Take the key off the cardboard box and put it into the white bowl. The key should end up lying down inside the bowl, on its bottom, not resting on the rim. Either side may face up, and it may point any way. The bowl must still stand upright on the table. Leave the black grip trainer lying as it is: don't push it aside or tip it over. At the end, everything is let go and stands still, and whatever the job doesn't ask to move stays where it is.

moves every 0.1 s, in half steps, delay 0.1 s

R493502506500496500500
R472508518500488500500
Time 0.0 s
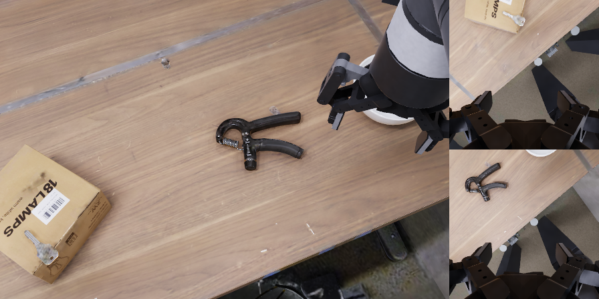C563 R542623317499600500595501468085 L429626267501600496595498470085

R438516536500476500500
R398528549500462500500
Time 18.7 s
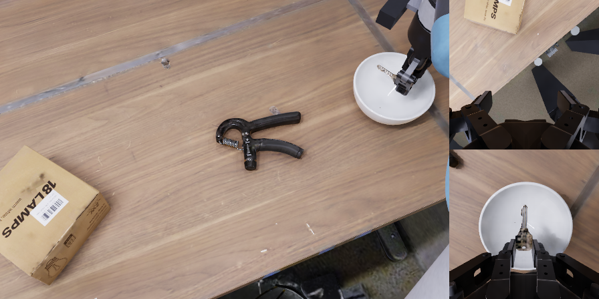C563 R578680373501600500561500579022 L429626267501600496595498470085

R502566501
R501522498
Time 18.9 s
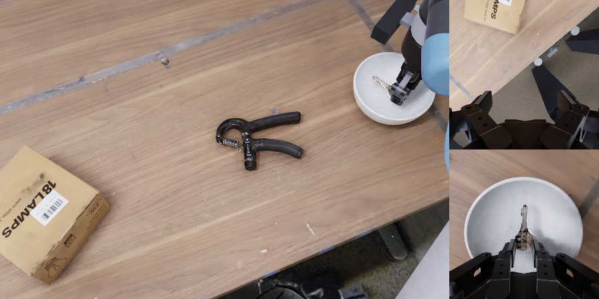C563 R578689373501600500561499579022 L429626267501600496595498470085

R500504500
hold
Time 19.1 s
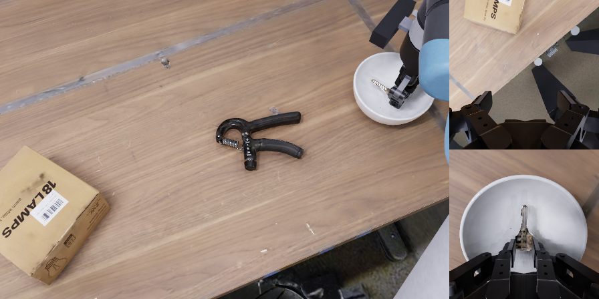C563 R578690373501600500561499579022 L429626267501600496595498470085

hold
R498502499499500502514
R500502500499500502514
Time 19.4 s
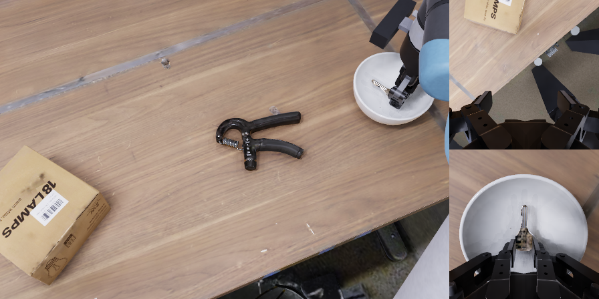C563 R578690373500600500561500579022 L429626267501600496595498470085

R500498500500500500514
R500494500500500500509
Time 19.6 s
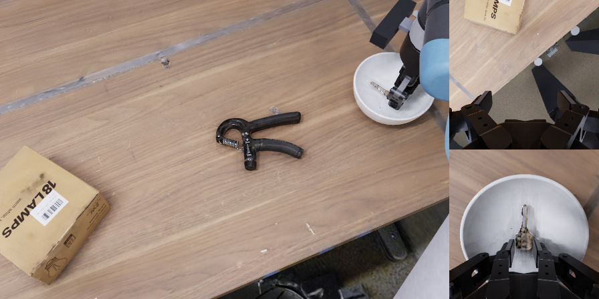C563 R578690373500600500561500579031 L429626267501600496595498470085

R500468500
R499442502
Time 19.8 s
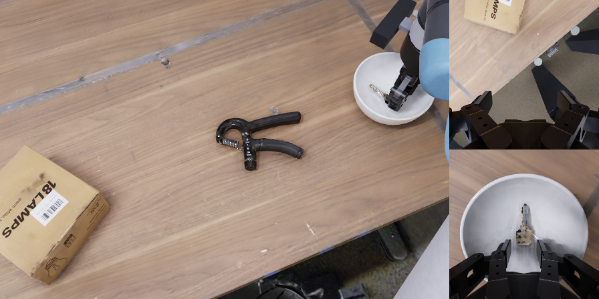C563 R578690372500600500561500579035 L429626267501600496595498470085

R501402503
R499380502
